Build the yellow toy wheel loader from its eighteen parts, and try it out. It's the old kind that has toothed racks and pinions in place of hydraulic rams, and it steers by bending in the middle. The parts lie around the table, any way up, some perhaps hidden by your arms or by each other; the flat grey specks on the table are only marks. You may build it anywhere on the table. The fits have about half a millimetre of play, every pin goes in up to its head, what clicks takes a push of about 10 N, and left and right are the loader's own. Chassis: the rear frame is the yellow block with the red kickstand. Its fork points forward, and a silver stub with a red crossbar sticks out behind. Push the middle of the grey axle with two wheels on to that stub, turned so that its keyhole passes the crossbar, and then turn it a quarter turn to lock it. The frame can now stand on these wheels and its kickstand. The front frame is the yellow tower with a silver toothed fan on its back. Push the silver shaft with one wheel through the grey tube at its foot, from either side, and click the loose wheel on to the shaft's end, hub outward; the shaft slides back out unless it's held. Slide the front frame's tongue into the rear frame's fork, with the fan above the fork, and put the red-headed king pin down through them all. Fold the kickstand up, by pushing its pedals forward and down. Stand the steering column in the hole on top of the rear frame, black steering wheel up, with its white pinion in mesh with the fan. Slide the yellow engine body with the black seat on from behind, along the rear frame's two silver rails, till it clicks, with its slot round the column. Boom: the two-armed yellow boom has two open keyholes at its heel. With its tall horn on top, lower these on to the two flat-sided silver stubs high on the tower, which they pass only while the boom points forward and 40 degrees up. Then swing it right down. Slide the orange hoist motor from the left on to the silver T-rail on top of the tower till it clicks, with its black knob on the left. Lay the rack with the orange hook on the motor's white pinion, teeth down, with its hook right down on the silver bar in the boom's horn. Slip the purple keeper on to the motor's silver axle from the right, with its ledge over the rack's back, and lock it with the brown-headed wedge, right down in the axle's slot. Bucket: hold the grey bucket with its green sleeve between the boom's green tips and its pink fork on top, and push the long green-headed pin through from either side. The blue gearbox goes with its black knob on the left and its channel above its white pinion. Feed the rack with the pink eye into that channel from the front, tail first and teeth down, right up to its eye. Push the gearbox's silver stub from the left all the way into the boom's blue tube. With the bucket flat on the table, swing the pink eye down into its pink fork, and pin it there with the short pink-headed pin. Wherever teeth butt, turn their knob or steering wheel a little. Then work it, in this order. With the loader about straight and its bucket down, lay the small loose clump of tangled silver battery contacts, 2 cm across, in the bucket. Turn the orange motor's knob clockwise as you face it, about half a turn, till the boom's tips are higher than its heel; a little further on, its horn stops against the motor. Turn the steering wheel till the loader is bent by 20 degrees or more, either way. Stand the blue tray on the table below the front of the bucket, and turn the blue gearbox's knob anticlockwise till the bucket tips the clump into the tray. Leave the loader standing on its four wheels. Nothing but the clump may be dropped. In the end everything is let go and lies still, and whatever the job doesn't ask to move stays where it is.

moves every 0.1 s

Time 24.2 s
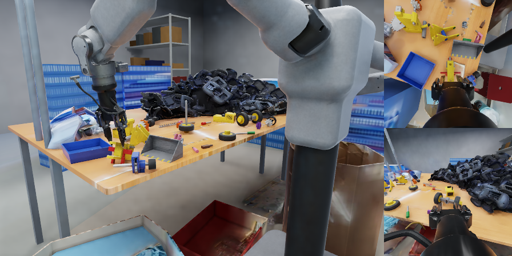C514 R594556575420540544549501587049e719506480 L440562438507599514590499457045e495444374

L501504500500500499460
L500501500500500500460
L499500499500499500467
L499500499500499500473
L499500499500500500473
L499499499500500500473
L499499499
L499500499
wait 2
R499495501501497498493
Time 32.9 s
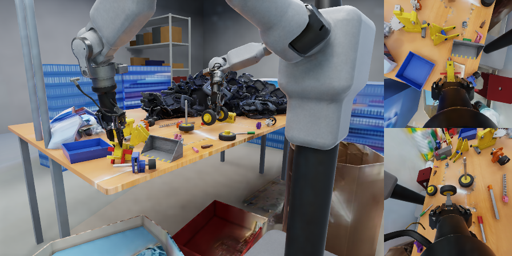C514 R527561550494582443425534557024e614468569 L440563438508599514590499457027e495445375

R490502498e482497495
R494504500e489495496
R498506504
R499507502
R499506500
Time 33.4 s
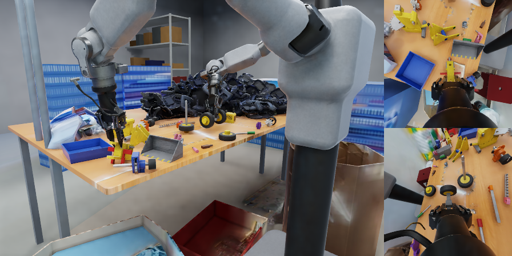C514 R525564550495582442425535556024e609469568 L440563438508599514590499457027e495445375

R499506500
R499506501e493497497
R499505501e492495497
R499501503
R498498502
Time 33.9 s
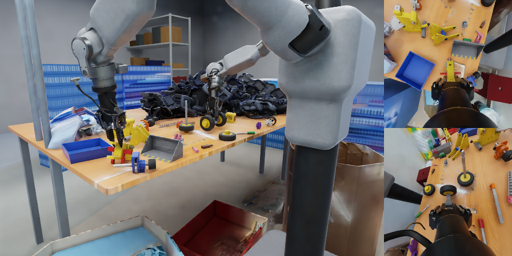C514 R525567550495581442425535556024e608468567 L440563438508599514590499457027e495445375

R498498501
R498498501
R498498501
R498498501
R499498501
R499498501
R499498500
R499498500
R499498501
R499498501
R499498500
R499498500
R499498501
R499498501
R499498500
R499498500
R499498501
R499498501
R499498500
R499498500
R499498501
R499498501
R499498500
R499500501
R500502502
R500504502
R499504502
R499504501e494497497
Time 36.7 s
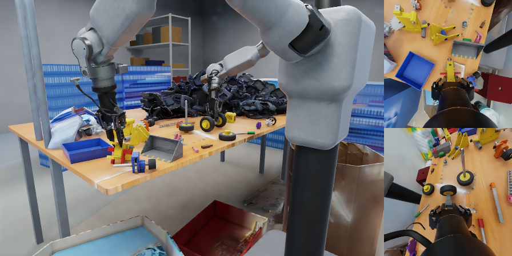C514 R525569550495581442425535556024e607469567 L440563438508599514590499457027e495445375

R499505501e493497497
R500500500
hold
hold
hold
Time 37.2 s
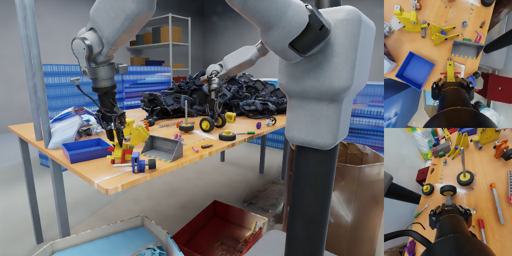C514 R525569550494581442425534556024e606468567 L440563438508599514590499457027e495445375

hold
R500500500499500500517
R500500501499500500517
R500500501500500500515
R499500500500500500505
hold
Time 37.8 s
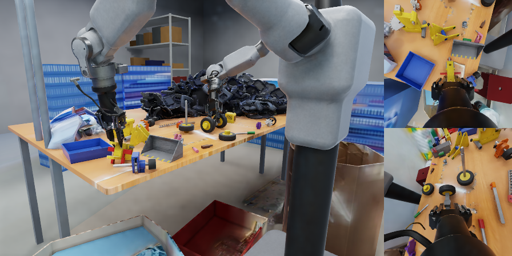C514 R525569550495581442425535556039e606468567 L440563438508599514590499457027e495445375

hold
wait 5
R500496503
R500492505
R500485511
R500478516
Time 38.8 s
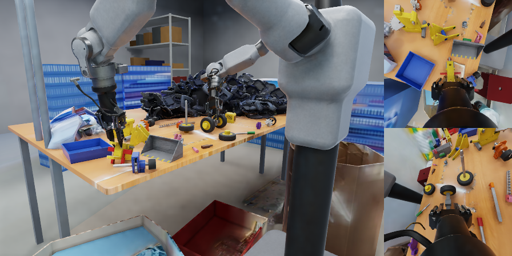C514 R526566552495581441425536555039e607466567 L440563438508599514590499457027e495445375

R500478517504501505500
R500481515508501509500
R504486505510500512508e536470503
R505490497512499514508e542472502
R510493493512499514506
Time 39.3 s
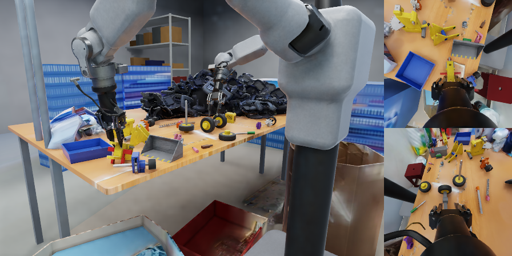C514 R525558558477587457421510561046e622456568 L440563438508599514590499457027e495445375

R509494490511500514500
R509496489511500514500
R510497489512499514500
R510498489512499514500
R509499488511500514500
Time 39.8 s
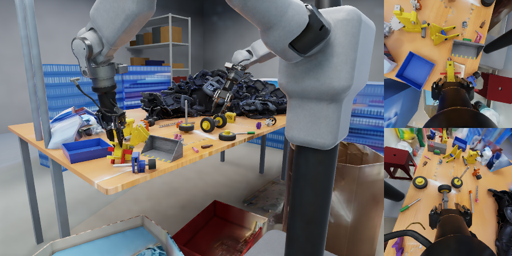C514 R528556556454586478424475560047e645454568 L440563438508599514590499457027e495445375

R509500488511500515500
R510502487512500514500
R510503487512500514500
R509503486511499514500
R509505488511500514500
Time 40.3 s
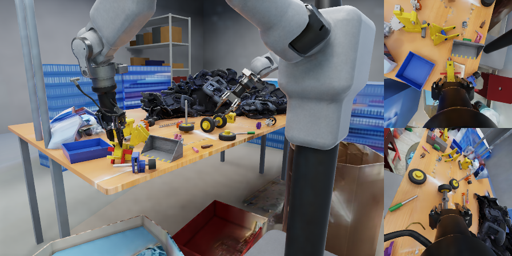C514 R532556554432573498436442551047e663460566 L440563438508599514590499457027e495445375

R509507488511500514500
R509509487511500514500
R508509488511500514500
R508511489511500514500
R507512491511501514500
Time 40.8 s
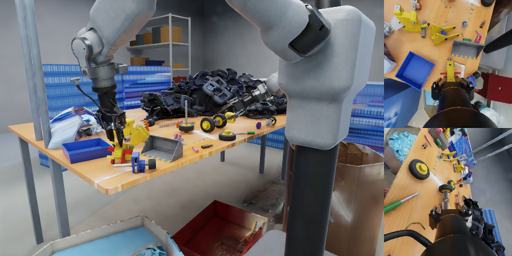C514 R534559551414550514457417534047e668470566 L440563438508599514590499457027e495445375

R505513492511501513500
R502513492511500513500
R499511497507500508500
R497509500502500503500
R493501502502500503500
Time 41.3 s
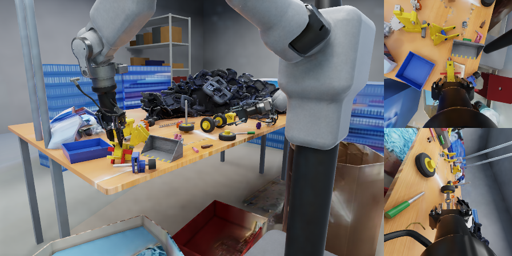C514 R534563549408534519471407523047e660477569 L440563438508599514590499457027e495445375

R493502502
R493503502502500502500
R495501502
R499502501
hold
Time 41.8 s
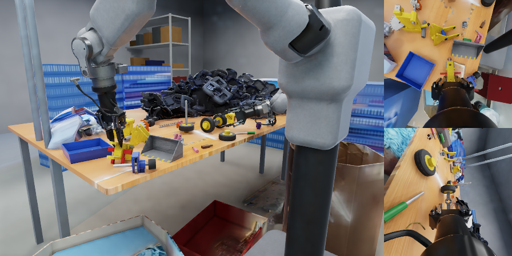C514 R532564550407531520473406521047e656479570 L440563438508599514590499457027e495445375

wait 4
R495502501502500502500
R490503501503500504500
R490506501503500504500
R495504501
R497503502
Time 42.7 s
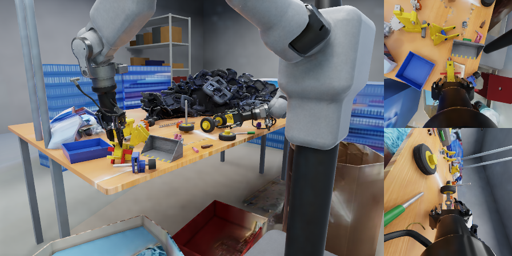C514 R528565550406526521478404517047e651482571 L440563438508599514590499457027e495445375

R495502502e487497502
R493502502e484496502
R493502501
R493502502
R496501501500500500460
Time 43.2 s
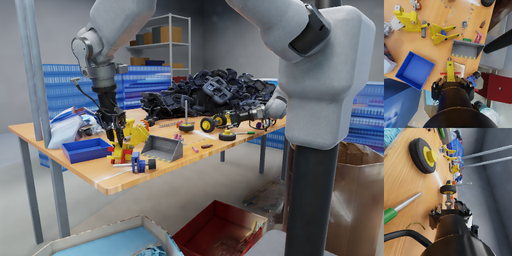C514 R525566551406526521478404517042e646482572 L440563438508599514590499457027e495445375

R499500500499500500460
R500500500499500500463
R500500500500500500471
R500500500500500500471
R500500500500500500471
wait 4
R500496500 L500495500
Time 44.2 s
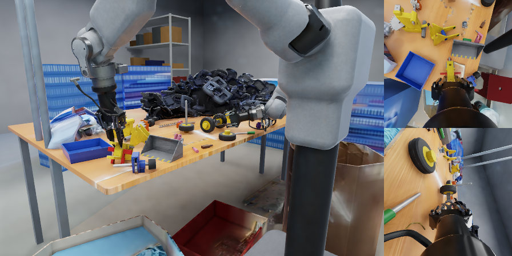C514 R525566551406526521477404517030e647481572 L440562438508599514590499457027e495445374

R500491500 L500490500
R501477500499498500490 L502480504504501501490
R501465499499496499490 L504473507508503502490
R501458498498493499490 L509474516512504502490
R501458496496491499490 L513479523514505501490
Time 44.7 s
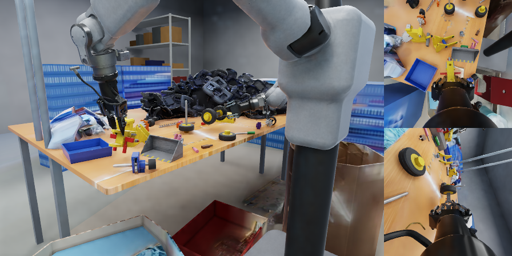C514 R526554550405530513473406518030e656472570 L442552442507596526588506454027e500445366

R501468499497493499490 L513486520511504501490
R501467498498493499490 L512488519509503501490
R502464496496492498490 L514487522509504501490
R500465499497493499490 L512489520508504501490
R500466499496492498490 L513490521508503501490e503514488
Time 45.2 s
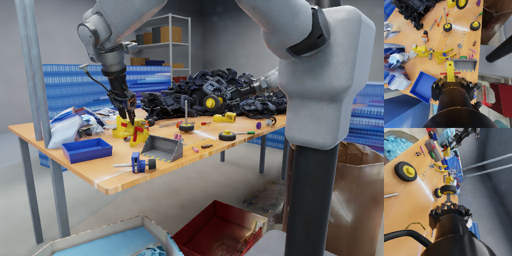C514 R527540549406535497465408520030e672465563 L448547452508591540585515450027e503450358

R501464498495491497490 L515489524509503500490e503517487
R500463502497493499490 L514488524509504500490
R500464501496493498490 L514486526510504501490
R500463500494491497490 L517485530511504502490
R498468503497493499490 L515488524509504501490
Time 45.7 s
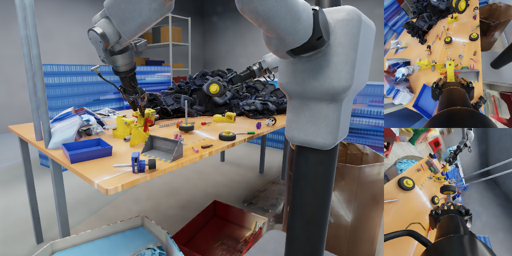C514 R528525547410540480457413523030e679463559 L454542463509585553583523449027e504457354

R498470504497494499490 L515488524508504501490
R500468499494491496490 L516486529510503501490
R498470502496493498490 L516489524508503500490
R498474504497494499490 L516490523508504500490
R500475499494492497490 L517487528510504501490
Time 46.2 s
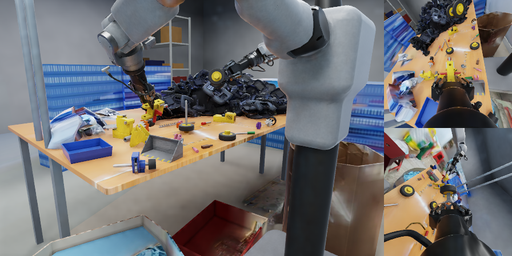C514 R528511546417542463448418525030e676457559 L462536476512575565579533448027e503461353

R498474502495493498490 L517489526509504501490
R498476504496494498490 L518489526509504501490
R499476502495493497490e487494504 L519488529510504501490
R498473502495492498490e485496505 L521487531510505500490
R498482503496495499490 L515492519506503500490
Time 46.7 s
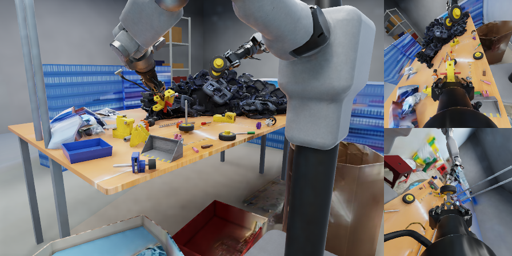C514 R528500546425542449441424525030e669452561 L470530490515563576575542450027e502461355

R495484502496497500490 L514492519507503501490e496502503
R494482499495496500490 L517489526510504501490
R492478499495495500490e484502507 L521488531511505501490
R494485502497497500490e491510507 L515493520506503500490
R491497501498499500490 L516493520507503500490
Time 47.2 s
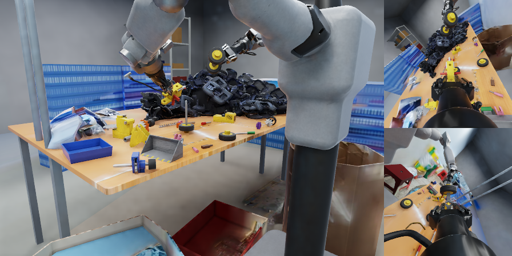C514 R525493546429539441438426527030e663452563 L477525501518552584572551453027e499459358

R489505498498499500490 L517488527510504501490
R486507495498498500490 L522488530511505501490
R491503497e492512507 L515493519507504500490
R496499499e501517505 L516495519507504500490
R500497501 L516489527511504501490
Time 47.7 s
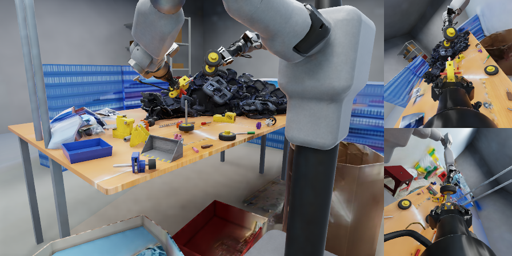C514 R521496544430538439437427527030e659456566 L484519513523536590569560458027e495456366

R500498501 L520489529512505501490e486502521
L520490529512505501490e485506522
R500498501e503510502 L518489528512505501490
R500498500e504512503 L517491524510505501490
R500497500 L510496514506503500490
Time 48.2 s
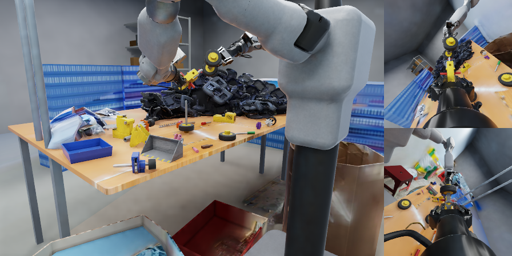C514 R520496544430538439437427527030e659459567 L493514526530519594564568466027e488457377

R500498500 L508496512505502500490e493512508
R501498500 L507494513506502501490e493515507
R501498500 L507493513506502500490
R501498500e503511502 L506495510505502500490
Re503513502 L506496508504502500490
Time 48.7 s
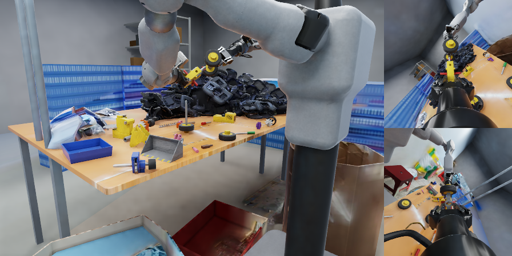C514 R521495544430538439437427527030e660461567 L496511531533511594563572470027e485461381

R500498500 L504497507503501500490e496511503
L504496507503501500490e496514502
L504495507504501500490
L503496507504501500490
Re502508501 L503497505
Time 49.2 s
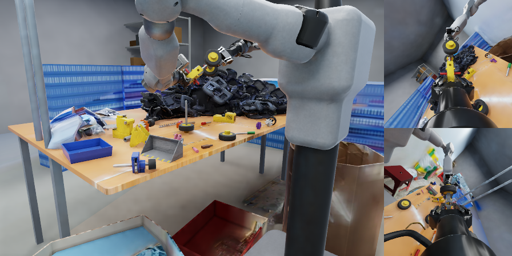C514 R521495544430538439437427527030e660462567 L498510534535506594562573472027e484465383

Re502508501 L502498502e499507499
L501498501e500507497
hold
hold
hold
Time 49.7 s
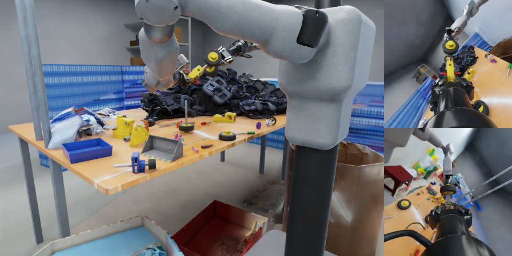C514 R521495544430537439437427527030e660464568 L498510535535505594562573473027e484467383

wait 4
R499498501500498498490
R499496502499497497490
R497495501
R498498501
hold
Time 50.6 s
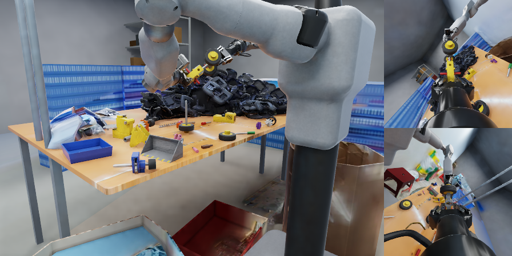C514 R520494545433539437435429526030e658463568 L498510535535505594562573473027e484467383

hold
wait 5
R500499499
R500499499500501501490
hold
R502501499
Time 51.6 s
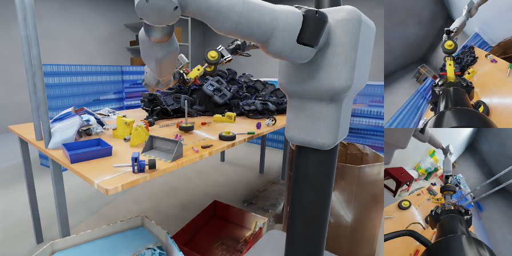C514 R520494545432538438436428526030e658463568 L498510535535505594562573473027e484467383

hold
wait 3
R498502498
R495504498
R495505497
R495505497
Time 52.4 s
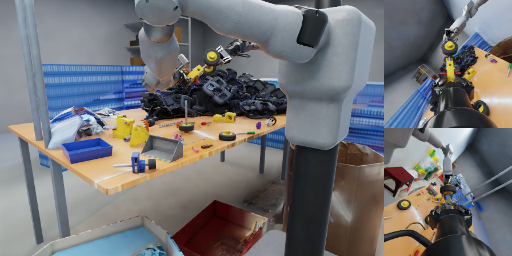C514 R519495544432538438436428527030e657463568 L498510535535505594562573473027e484467383

R495505498e496509503
R495505498e496510503
R495504497
R495504497
R495504497
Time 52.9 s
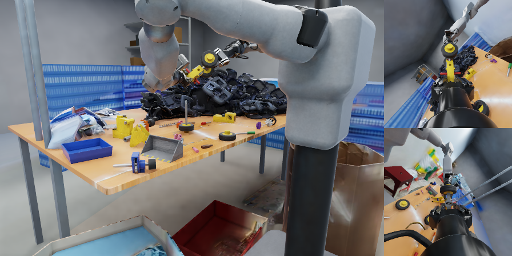C514 R516497543431538438436428527030e655466569 L498510535535505594562573473027e484467383

R495504498
R494505499
R494504499e495509503
R495504499e495511503
R494504498
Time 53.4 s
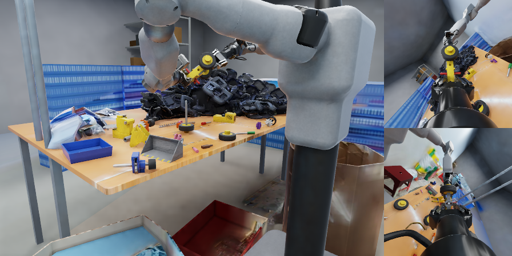C514 R514499542432538438436428526030e653468570 L498510535535505594562573473027e484467383

R495504499
R495504499
R494504499
R494504498
R494505498e495508502
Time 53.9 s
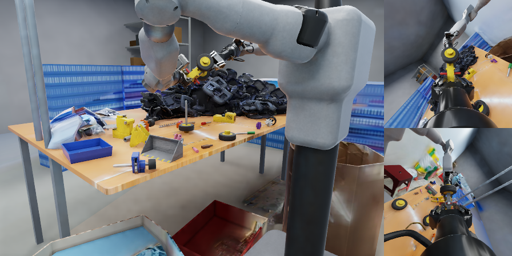C514 R511501542432538438436428526030e651469571 L498510535535505594562573473027e484467383

R494505499e495510502
R495504499
R497503498 L502499500
R498503498 L503499500
R500500500 L503499500
L503499500
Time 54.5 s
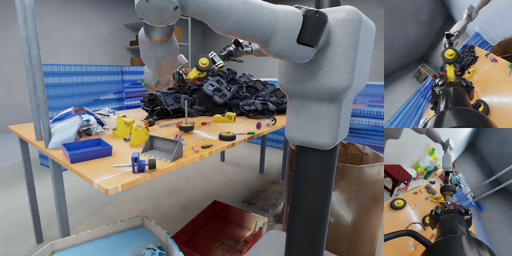C514 R510501542432538438436428527030e650471571 L497510535534506594562573473027e484467383

L503499500
L503499500
L502499500
R499501500494505498490 L502499500
R498501500488510495490 L502499500
R499502499485511494490 L503500500
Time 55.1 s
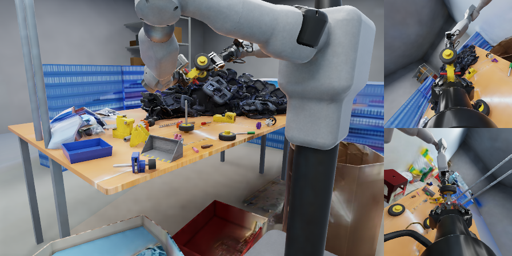C514 R510501542428534440436435540030e653472571 L497510535534505594563573473027e484467383

R500502499485511494490 L503500500
R500501499485511495490 L503500500
R500501498485511495490 L504500499
R500502498485511494490 L504500499
R500502498485511494490 L504500500
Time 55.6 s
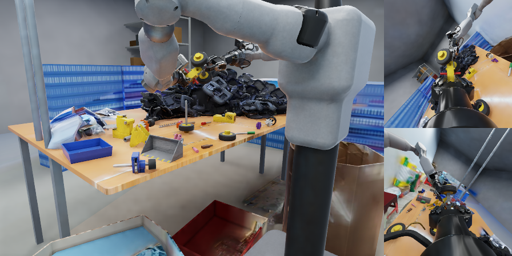C514 R509501542419526447442456568030e659474569 L497510535534505594563573474027e484467383

R501501499485511494490 L504500500
R501501499486511494490 L504500500
R501501498486511494490 L504500500
R500501498485511495490 L504500500
R500502498485511495490 L504500500
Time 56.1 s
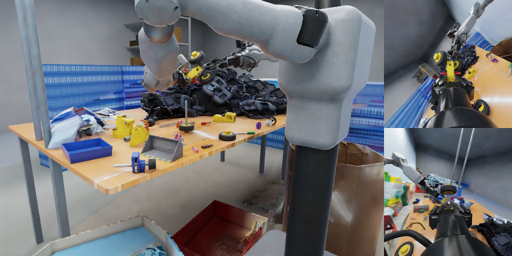C514 R509501543412522459455483588030e666476567 L497510535534505594563573474027e484467383

R500502499486511494490 L504500500
R501501498486511494490 L504500499
R501501498486511495490 L504500499
R501501498486511495490 L504499500
R500501498486510494490 L504499500
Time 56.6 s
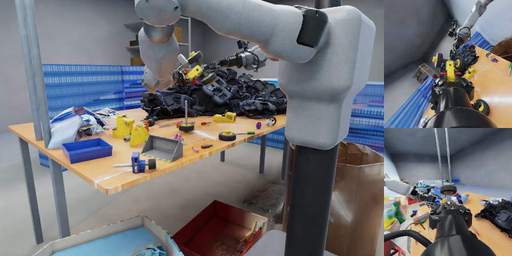C514 R509501543407522472474512596030e670477566 L497510535533505594563573473027e484467383

R500500498485510494490 L504499499
R500500499486511495490 L504499499
R501500498486511495490 L504499500
R501500498486511494490 L504499500
R501500498492506497490 L504499500
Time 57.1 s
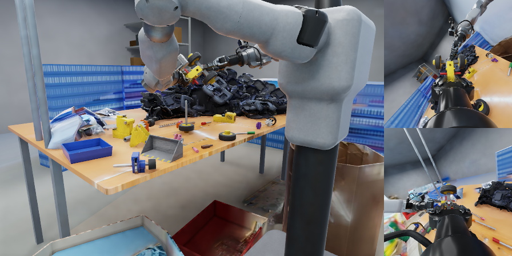C514 R509502544405526484495538592030e671477565 L497510535534506594563573473027e484467383

R500499498 L504499500
L504499500
L504499500
L504499500
L504499500
L504499500
L504499500
R501500499500500500517 L504499500
R503500499500500500517 L504499500
R503500499500500500515 L503499500
